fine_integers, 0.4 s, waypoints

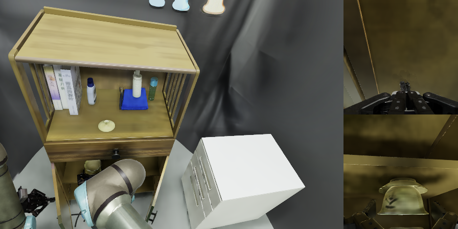R 591 121 -331, 89 8 -45, -9 100 0, 88. L 438 292 -324, 28 -76 -59, -94 -35 1, 0. Camera -2 2 711, 67 -28 -68, -19 -96 20
59069,12130,-33059,-933,20384,547,8760,43782,29150,-32376,19861,-13629,10014,33

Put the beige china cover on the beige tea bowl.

47229,10637,-23341,-89,21143,-504,4602,43784,29142,-32374,19859,-13633,10014,1
